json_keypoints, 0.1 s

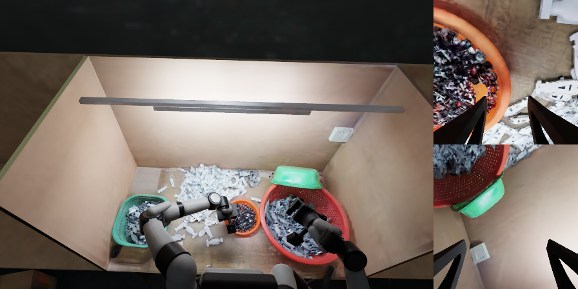R 277 -264 418, 77 1 -64, 33 85 41, 89. L 374 -2 59, 0 1 -100, -22 98 1, 44. Camera -91 66 1234, 63 -1 -77, 1 -100 2
{"right": {"points": [185.4, -264.8, 495.1, 259.3, -310.0, 395.8, 295.3, -217.2, 440.1]}, "left": {"points": [374.0, -3.3, 178.9, 367.0, 29.5, 59.2, 381.1, -33.4, 58.6]}}

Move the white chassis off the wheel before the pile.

{"left": {"points": [370.8, 29.0, 179.2, 363.7, 69.2, 59.2, 379.2, -10.6, 59.1]}}
